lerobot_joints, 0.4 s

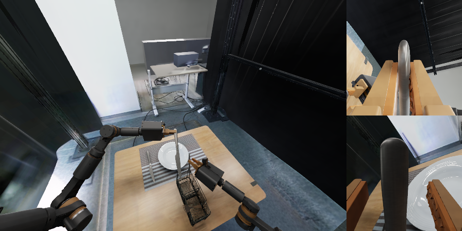R joints 104 -77 41 96 -39 -2 -95, 448 -101 176, 68 73 -7, 57 -59 -58, 36. L joints -122 -95 121 -102 -69 61 -23, 523 -2 319, 7 -99 -9, -30 -11 95, 6. Base. Camera 145 -1 741, 77 0 -64, 0 -100 0
{"right_j1.pos": 103.7, "right_j2.pos": -77.1, "right_j3.pos": 41.3, "right_j4.pos": 95.6, "right_j5.pos": -39.4, "right_j6.pos": -2.3, "right_j7.pos": -94.8, "right_grip.pos": 50, "left_j1.pos": -122.0, "left_j2.pos": -95.3, "left_j3.pos": 121.4, "left_j4.pos": -101.6, "left_j5.pos": -69.3, "left_j6.pos": 60.9, "left_j7.pos": -22.9, "left_grip.pos": 8, "forward.pos": 0.0, "left.pos": 0.0, "turn_left.pos": 0.0}

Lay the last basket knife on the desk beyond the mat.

{"right_j1.pos": 106.0, "right_j2.pos": -78.8, "right_j3.pos": 40.4, "right_j4.pos": 93.5, "right_j5.pos": -39.1, "right_j6.pos": -3.0, "right_j7.pos": -94.8, "right_grip.pos": 40, "left_j1.pos": -122.0, "left_j2.pos": -95.3, "left_j3.pos": 121.4, "left_j4.pos": -101.6, "left_j5.pos": -69.3, "left_j6.pos": 60.9, "left_j7.pos": -22.9, "left_grip.pos": 0, "forward.pos": 0.0, "left.pos": 0.0, "turn_left.pos": 0.0}
